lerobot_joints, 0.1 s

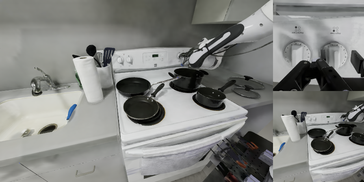R joints -20 25 9 -117 10 208 -13, 763 -200 206, 88 -24 -41, 27 96 0, 48. Camera 190 575 404, 75 -40 -53, -48 -88 -2
{"j1.pos": -20.1, "j2.pos": 24.5, "j3.pos": 8.5, "j4.pos": -117.2, "j5.pos": 9.7, "j6.pos": 207.9, "j7.pos": -12.6, "grip.pos": 53}

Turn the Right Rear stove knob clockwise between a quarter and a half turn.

{"j1.pos": -20.2, "j2.pos": 27.3, "j3.pos": 8.6, "j4.pos": -113.1, "j5.pos": 9.3, "j6.pos": 208.2, "j7.pos": -12.7, "grip.pos": 38}
